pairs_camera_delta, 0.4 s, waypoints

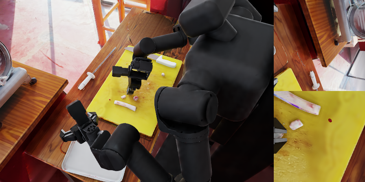R -39 4 1183, -29 57 77, -5 -81 58, 9. L -237 122 849, -56 -15 81, 75 -52 42, 107. Camera 993, 1 -59 -81

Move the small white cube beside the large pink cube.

R: position x=+2 y=+3 z=+1 rotation rx=-0.4 ry=+0.3 rz=-0.2 grip=+16
